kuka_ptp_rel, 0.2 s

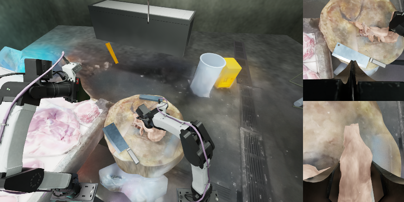R joints 42 112 85 -50 51 58, 365 -130 98, 63 -47 -61, -46 -87 20, 48. L joints 0 78 109 -69 27 8, 299 236 380, 69 -46 -55, -45 -88 17, 0. Camera -126 -62 825, 69 1 -73, 5 -100 2

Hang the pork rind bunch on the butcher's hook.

R: PTP_REL {A1 0.59, A2 -1.68, A3 -2.47, A4 4.01, A5 1.21, A6 -2.88}
R: GRIP(10.2)
L: PTP_REL {A1 -0.44, A2 -0.20, A3 -0.27, A4 0.75, A5 0.10, A6 -0.32}
